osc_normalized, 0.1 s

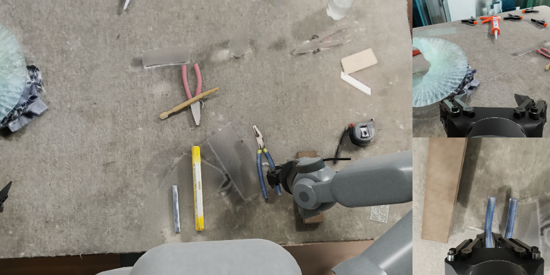R 307 -221 36, 29 12 -95, -27 96 4, 15. L 298 442 215, 74 -32 -59, -40 -92 0, 89. Camera 112 -31 1311, 22 -1 -97, -6 -100 0

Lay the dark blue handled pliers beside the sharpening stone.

[-0.114, -0.058, 0.000, -0.038, 0.051, -0.072, 1.00, 0.000, 0.000, 0.000, 0.000, 0.000, 0.000, -1.00]
